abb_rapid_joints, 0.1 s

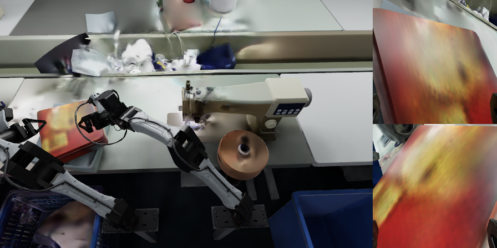R joints 53 146 133 -16 -20 22, 366 383 162, 22 86 -46, 75 -45 -48, 98. L joints 66 138 136 -84 57 46, 322 584 183, 78 -31 -55, 4 -84 54, 98. Camera -147 8 881, 56 -2 -83, -3 -100 1
T_ROB_R: MoveAbsJ [53.4,145.7,132.9,-16.5,-19.7,22.3], vmax, fine, tool0;
T_ROB_R: g_MoveTo 98.2;
T_ROB_L: MoveAbsJ [65.9,138.3,136.0,-84.4,56.6,45.9], vmax, fine, tool0;
T_ROB_L: g_MoveTo 98.2;

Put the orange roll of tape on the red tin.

T_ROB_R: MoveAbsJ [52.5,143.7,131.3,-17.2,-18.6,21.6], vmax, fine, tool0;
T_ROB_L: MoveAbsJ [67.8,138.7,138.0,-83.2,55.5,47.8], vmax, fine, tool0;
